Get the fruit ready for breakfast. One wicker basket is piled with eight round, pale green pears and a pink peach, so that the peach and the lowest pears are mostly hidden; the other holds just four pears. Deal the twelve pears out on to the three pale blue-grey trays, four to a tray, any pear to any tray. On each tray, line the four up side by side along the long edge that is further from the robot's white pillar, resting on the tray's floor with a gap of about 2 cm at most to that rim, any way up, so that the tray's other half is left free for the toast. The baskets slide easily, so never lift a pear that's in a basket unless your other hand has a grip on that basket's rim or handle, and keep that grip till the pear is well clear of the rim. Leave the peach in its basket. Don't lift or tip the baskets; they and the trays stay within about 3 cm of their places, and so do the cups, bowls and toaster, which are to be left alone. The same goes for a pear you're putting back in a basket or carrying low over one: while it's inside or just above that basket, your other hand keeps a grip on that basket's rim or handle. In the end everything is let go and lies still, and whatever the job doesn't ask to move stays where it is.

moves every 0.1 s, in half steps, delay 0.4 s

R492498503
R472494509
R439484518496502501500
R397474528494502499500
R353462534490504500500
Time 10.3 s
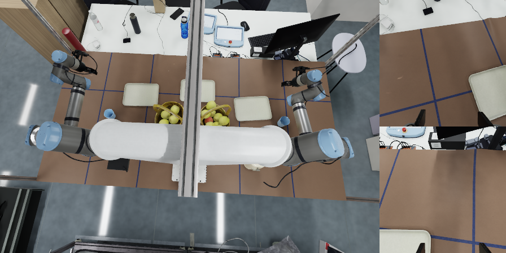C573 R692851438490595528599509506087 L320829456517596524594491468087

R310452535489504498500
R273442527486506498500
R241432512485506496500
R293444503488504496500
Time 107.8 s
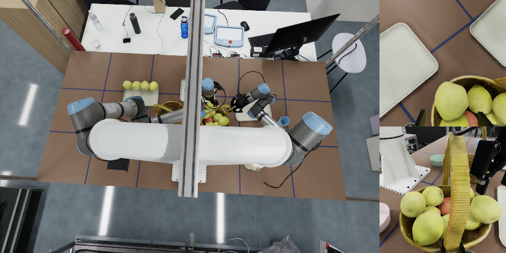C573 R578862391433570476465499594023 L543859406515599501572490432087

hold
L503512500
L506524501
L508534501
L508540501
L509544503
L508540501
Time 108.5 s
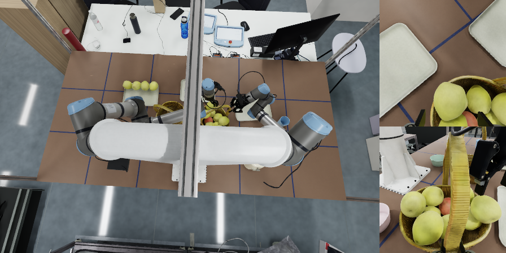C573 R578862391433570476465499594023 L544859406515599501572490431087

L508542501
L507542500
L507546500
L507546500
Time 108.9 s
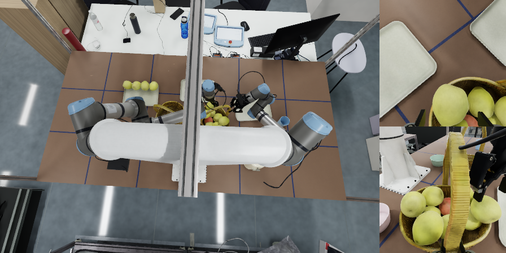C573 R578862391433570476465499594023 L545864406515599501572490431087

L507548500
L506546501
L504534499500498500460
L503522500500498500460
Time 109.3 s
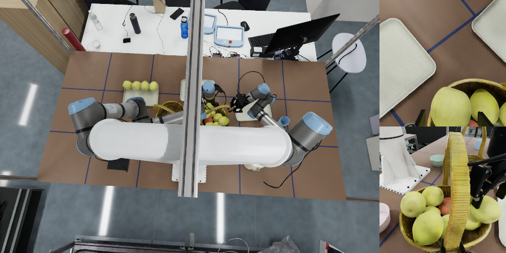C573 R578862391433570476465499594023 L546869406515599501572490431087

L500512500500500500460
L500506500
L500502500500500500460
L500500500498500501460
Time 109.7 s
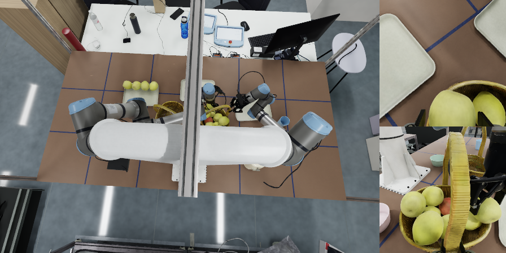C573 R578862391433570476465499594023 L547874406515599501572490432087

L489456498498500501460
L479410495498500501460
L480368516498484504490
L479340544499468508490
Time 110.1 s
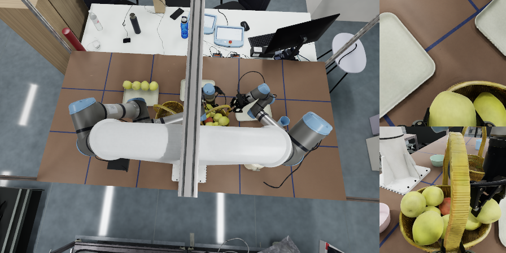C573 R578862391433570476465499594023 L547875406515599501572490432069

L484372543499468508490
L492406535499474506490
L496442522500484503490
L498468514500492500490
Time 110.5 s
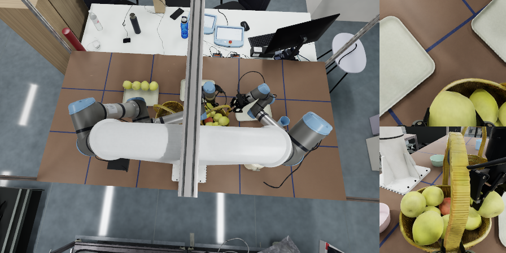C573 R578862391433570476465499594023 L546867406514599500573490433069

L499482508
L499488506
L498492504
L500496503
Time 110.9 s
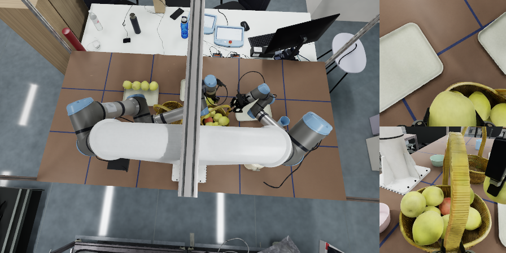C573 R578862391433570476465499594023 L544855410512599501581491441069

hold
hold
hold
L499504498
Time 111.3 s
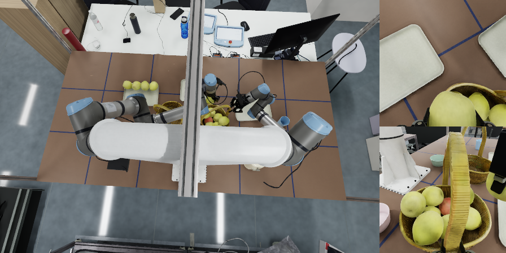C573 R578862391433570476465499594023 L544853411512599501581491443069

L499504498
hold
L499504498
L499504498
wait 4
L497508509500496503490
L483526539498488504490
L459552582496474508490
L432576633495458511490
L399598680496442515490
L361614714494430516490
L383588674495442513490
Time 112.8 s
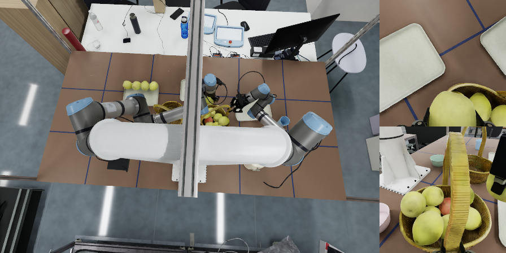C573 R578862391433570476465499594023 L543855412511599501582492444069

L355590684496438515490
L333586687496434515490
L363566646496446512490
L344564650496442512490
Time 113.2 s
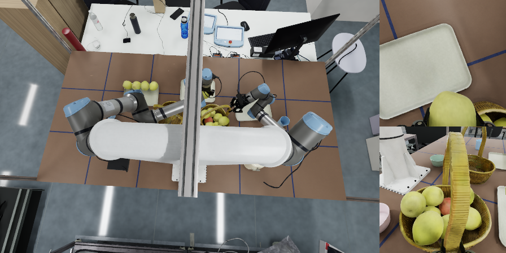C573 R578862391433570476465499594023 L532867430505600501593496462069

L340556641497444509490
L343548629497446509490
L368536604499456508490
L408520571499470506490
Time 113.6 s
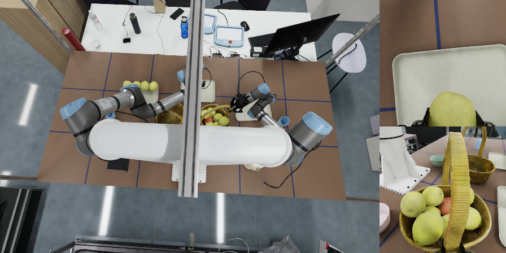C573 R578862391433570476465499594023 L517877449499600499599501484069

L446508545500482503490
L474498525500490500490
L489494515
L497492509
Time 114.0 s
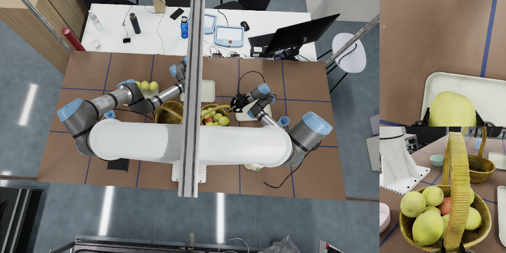C573 R578862391433570476465499594023 L496885466494600497599506509069

L500492507
L500492507
L501494504
L502496503
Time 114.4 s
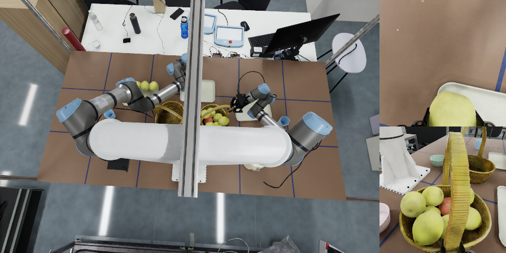C573 R578862391433570476465499594023 L491887469494600496599507514069

hold
hold
hold
hold
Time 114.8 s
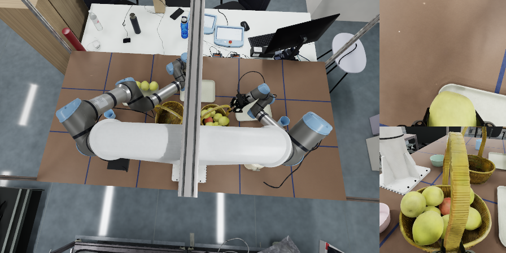C573 R578862391433570476465499594023 L491886470494600496599507515069

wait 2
L500514500
L502526499
L503536500
L504542499
L506536498
L503526498500500500518
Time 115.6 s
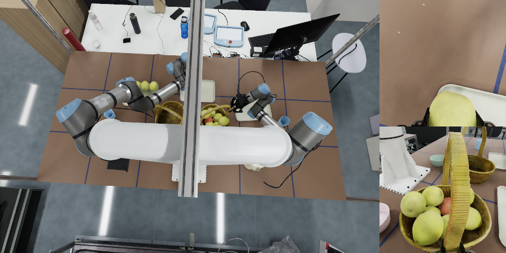C573 R578862391433570476465499594023 L491886470494600496599506515069

L503516498500500500518
L502508496500500500518
L502504496500500500518
L503456498500500500518
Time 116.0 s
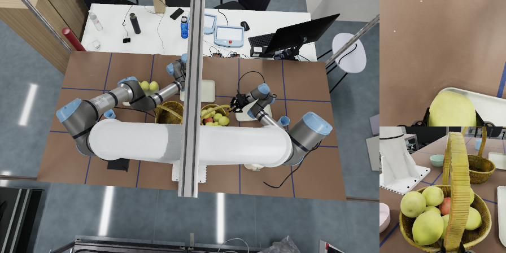C573 R578862391433570476465499594023 L491890471494600496599506515069

L504408499
L500412500
L493428505
L492456503
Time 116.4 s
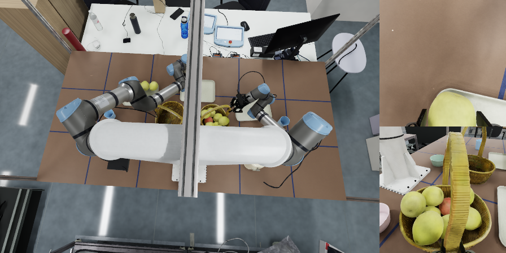C573 R578862391433570476465499594023 L492891471494600496599506515085

L492476503
L492488503
L492494503
L492498503
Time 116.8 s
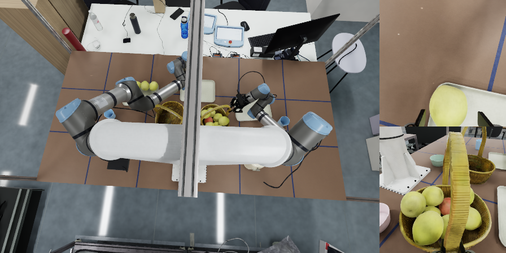C573 R578862391433570476465499594023 L493882470494600496599506514087

L494500502
hold
hold
hold
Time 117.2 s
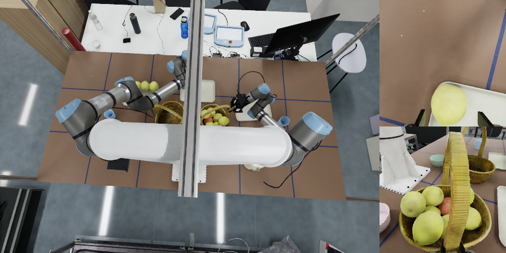C573 R578862390433570476465499594023 L493879471494600496599506515087

hold
hold
L517500483498506501500
L557498441493518505500
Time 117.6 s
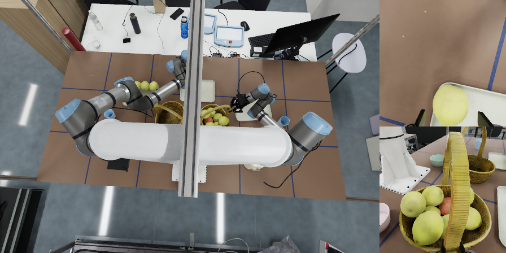C573 R578862390433570476465499594023 L492879471494600496599506515087

L608492376486536507500
L669478297477558509500
L647478320479550508500
L670464267472564509500
L624470321477548506500
L641452272473560507500
L606460324479546505500
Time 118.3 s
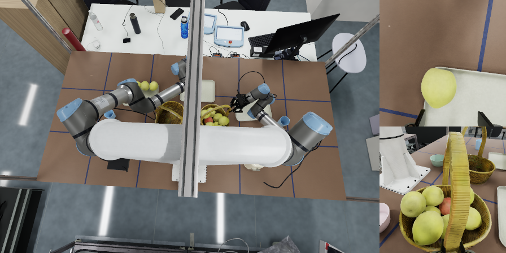C573 R578862390433570476465499594023 L502879459491599492600509502087

L617444280475558505500
L616430256472562505500
L590440301476552504500
L581436305475550503500
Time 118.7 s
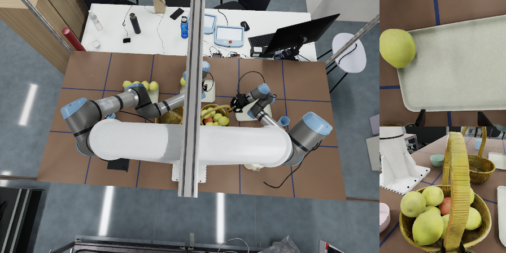C573 R578862390433570476465499594023 L519875435485598485597512478087

L561446346480540502500
L543460390486528500500
L529472429491518501500
L517482459496510501500
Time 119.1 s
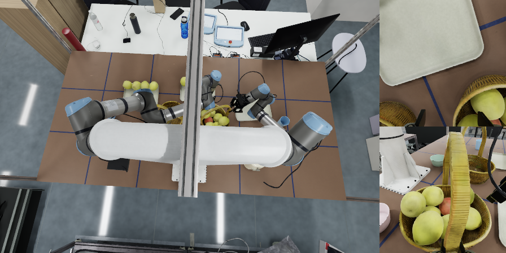C573 R578862390433570476465499594023 L531869410478595479589510456087

L511490478
L508492487
L506494491
L505496494
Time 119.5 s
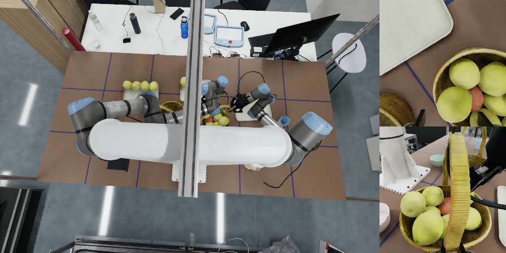C573 R578862390433570476465499594023 L536864395475594475582508444087

L505498497
L502498499
hold
hold
